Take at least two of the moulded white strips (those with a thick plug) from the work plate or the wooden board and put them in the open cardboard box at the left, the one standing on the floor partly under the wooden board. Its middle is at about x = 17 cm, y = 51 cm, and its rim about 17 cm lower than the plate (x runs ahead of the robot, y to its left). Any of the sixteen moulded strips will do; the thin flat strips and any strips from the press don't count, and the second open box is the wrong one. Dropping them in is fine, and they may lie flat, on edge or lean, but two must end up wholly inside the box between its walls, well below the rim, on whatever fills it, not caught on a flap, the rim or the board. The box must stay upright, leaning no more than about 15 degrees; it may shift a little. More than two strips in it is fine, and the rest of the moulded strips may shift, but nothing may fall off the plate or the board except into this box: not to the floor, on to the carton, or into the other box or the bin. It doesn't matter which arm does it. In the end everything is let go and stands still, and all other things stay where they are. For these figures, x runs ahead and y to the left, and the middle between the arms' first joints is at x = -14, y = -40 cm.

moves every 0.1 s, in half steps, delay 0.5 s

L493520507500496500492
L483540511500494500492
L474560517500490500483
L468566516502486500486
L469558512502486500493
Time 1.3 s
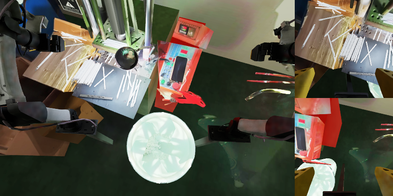C569 R620637348498587548600505495094 L398636361504589546600499494094

L469558510502484500484
L466560516504484501484
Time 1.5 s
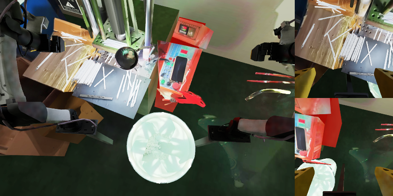C569 R620637348498587548600505495094 L398639362504589546600499494089

L464564515502482500493
L462568515500482500484
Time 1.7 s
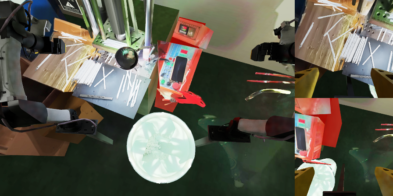C569 R620637348498587548600505495094 L395646364503589545600499497074

L462570517500482500484
L462574517500482500493
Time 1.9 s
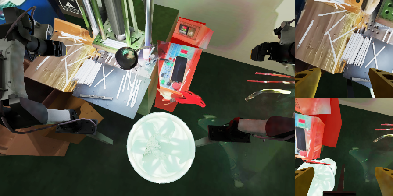C569 R620637348498587548600505495094 L394651365502589545600499499069

L464580515498482500485
L465582513496482499485
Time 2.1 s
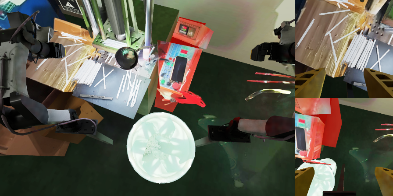C569 R620637348498587548600505495094 L391658367500589546600499503058

L467582514496482499492
L469584512496482499500
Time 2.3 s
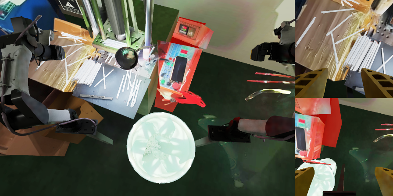C569 R620637348498587548600505495094 L389664369498588547600499507042

L472582508498484500500
L474574505498486500500
